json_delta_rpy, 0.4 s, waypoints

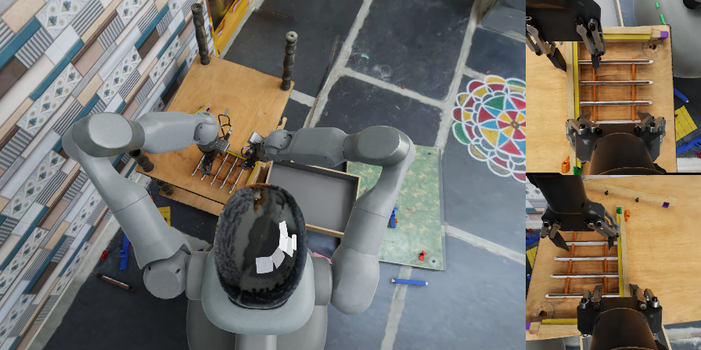R 462 110 377, 16 46 -87, 94 -33 0, 52. L 432 216 374, 0 -1 -100, -94 33 0, 96. Camera -41 0 1533, 36 2 -93, 9 -100 2

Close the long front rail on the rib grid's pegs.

{"right": {"position": {"x": -0.1, "y": 0.2, "z": 0.2}, "grip": 0.12}, "left": {"position": {"x": 4.4, "y": 5.4, "z": 35.3}, "rotation": {"roll": 0.1, "pitch": -0.3, "yaw": 1.9}, "grip": 1.00}}
